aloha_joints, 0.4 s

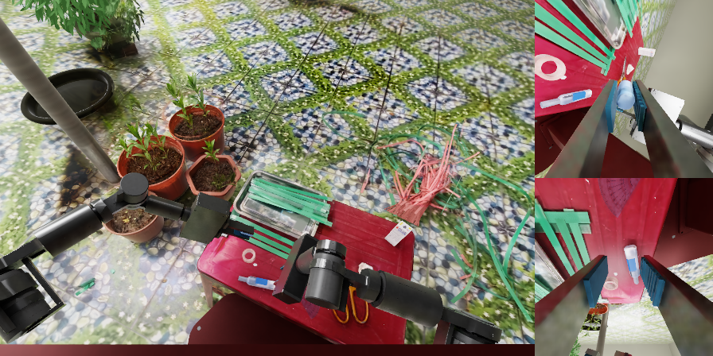R joints 121 -97 20 82 25 -83 7, 253 -42 93, 11 24 -96, -91 42 0, 37. L joints -113 -77 138 -70 -89 55 -18, 352 54 160, -7 -87 -48, 17 -48 86, 17. Torso joints 16. Base. Camera 60 -1 815, 59 0 -81, 0 -100 0
[-1.968, -1.350, 2.414, -1.222, -1.552, 0.955, -0.311, 0.22, 2.111, -1.690, 0.344, 1.431, 0.437, -1.455, 0.128, 0.50, 0.016, 0.000, 0.000, 0.000]

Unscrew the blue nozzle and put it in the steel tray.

[-1.968, -1.350, 2.414, -1.222, -1.552, 0.955, -0.311, 0.15, 2.112, -1.690, 0.344, 1.431, 0.437, -1.455, 0.127, 0.48, 0.016, 0.000, 0.001, -0.041]
